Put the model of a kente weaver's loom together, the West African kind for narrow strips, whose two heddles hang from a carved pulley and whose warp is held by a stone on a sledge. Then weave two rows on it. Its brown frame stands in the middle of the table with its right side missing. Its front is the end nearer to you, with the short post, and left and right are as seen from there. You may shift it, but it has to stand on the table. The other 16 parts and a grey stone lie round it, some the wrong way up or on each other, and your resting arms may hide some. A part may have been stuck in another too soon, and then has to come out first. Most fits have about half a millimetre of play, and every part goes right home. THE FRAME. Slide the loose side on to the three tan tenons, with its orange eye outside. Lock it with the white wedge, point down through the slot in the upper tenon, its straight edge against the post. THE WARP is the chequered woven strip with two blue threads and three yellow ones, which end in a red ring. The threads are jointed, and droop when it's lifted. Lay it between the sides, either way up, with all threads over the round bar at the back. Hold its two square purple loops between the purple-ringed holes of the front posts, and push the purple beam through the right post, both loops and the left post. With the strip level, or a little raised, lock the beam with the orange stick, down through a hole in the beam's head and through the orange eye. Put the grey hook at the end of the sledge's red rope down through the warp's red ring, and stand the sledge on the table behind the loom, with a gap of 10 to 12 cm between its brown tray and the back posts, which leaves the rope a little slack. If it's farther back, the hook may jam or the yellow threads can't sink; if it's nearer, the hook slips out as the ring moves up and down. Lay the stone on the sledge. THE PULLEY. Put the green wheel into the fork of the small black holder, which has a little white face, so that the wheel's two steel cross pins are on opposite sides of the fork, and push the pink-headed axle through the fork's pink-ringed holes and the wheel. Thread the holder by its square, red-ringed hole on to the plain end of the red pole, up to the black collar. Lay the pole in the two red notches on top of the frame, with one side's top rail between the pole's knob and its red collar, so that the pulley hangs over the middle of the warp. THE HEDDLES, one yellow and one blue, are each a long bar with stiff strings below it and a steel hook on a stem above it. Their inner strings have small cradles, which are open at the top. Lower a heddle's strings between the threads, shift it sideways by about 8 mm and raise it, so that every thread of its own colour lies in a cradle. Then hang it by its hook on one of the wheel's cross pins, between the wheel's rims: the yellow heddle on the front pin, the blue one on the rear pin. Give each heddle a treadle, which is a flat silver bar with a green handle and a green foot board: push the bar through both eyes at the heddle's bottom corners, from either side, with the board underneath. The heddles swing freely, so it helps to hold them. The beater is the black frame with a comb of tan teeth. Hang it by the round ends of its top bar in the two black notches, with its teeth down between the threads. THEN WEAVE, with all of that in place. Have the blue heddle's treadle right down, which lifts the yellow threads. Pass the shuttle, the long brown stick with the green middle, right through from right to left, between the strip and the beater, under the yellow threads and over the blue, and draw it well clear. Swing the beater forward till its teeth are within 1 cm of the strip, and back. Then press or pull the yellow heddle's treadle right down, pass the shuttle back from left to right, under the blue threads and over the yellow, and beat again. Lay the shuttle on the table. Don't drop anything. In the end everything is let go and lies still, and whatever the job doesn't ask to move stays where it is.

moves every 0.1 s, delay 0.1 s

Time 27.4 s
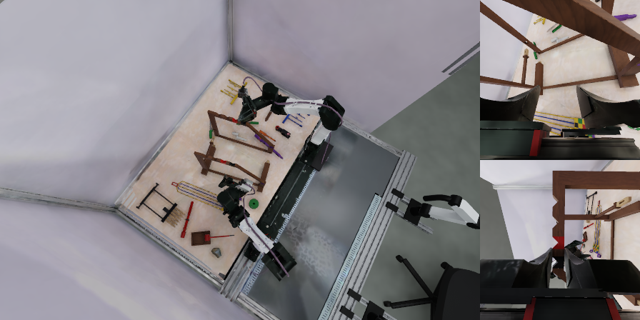C574 R497751372410503456502600502025 L492789310515537592583547468080

R505501486498497501490
R505500488498497501490
R506500489498497500490
R506500490498496500490
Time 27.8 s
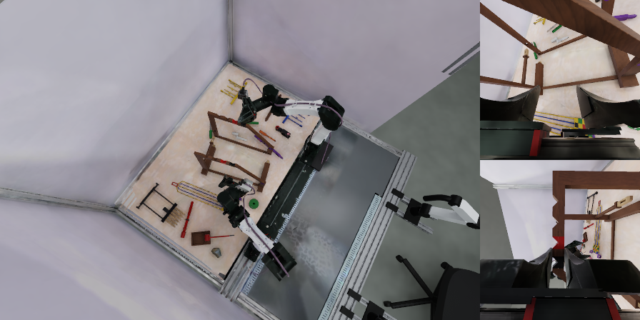C574 R496751371410502457501600502025 L492789310514537592582547468080

R506500489498496500490
R506500489498496500490
R506500489498496500490
R506500489498496500490
R506500489498496500490
R506500490499497500490
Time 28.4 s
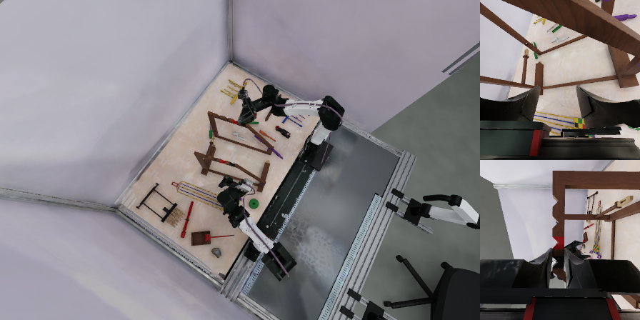C574 R496751370410501457501600501025 L492789310514537592582547468080

R505499493499497500490
R505499494
R505499495
R505499495
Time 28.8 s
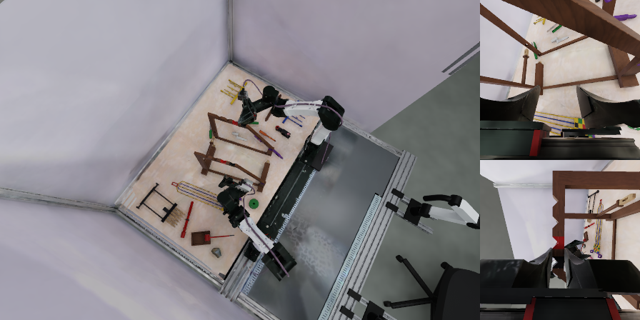C574 R497752369410501456500600501025 L492789310514536592582547468080

R504499495
R504499495
R504499495
R504499496
R504499496
R504499497
R503499497
R503499497
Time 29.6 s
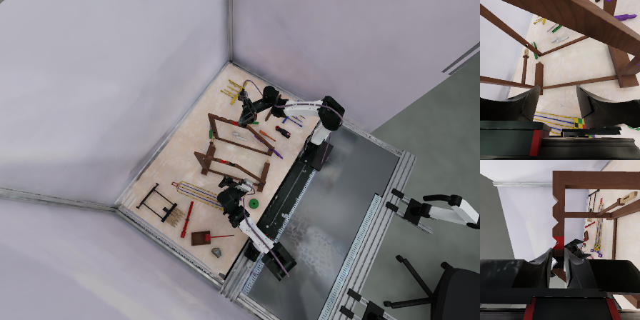C574 R497752369411501455500600501025 L492789310515536592582547468080

R502499498
R502499498
R502499498
R502499498
R502499498
R502499498
R502499498
R502499498
R502499499
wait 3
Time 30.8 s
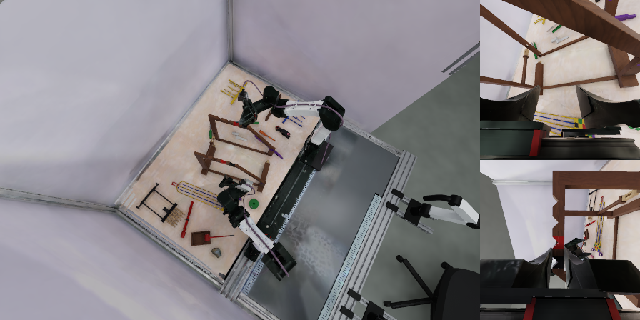C574 R498751368411501454500600500025 L492789310515537592583547468080

hold
hold
R500499499
R499499498
R498499496
